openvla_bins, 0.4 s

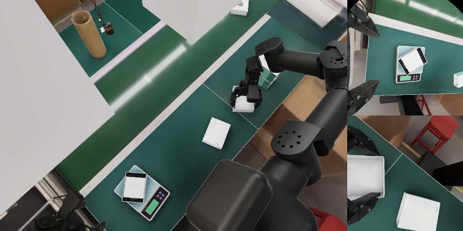R 341 -37 1096, 9 65 75, -99 -4 16, 93. L -283 362 827, 37 13 92, 78 48 -39, 108. Camera 1075, 0 -34 -94

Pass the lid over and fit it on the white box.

71 143 89 111 204 188 211 163 99 128 103 152 63 255
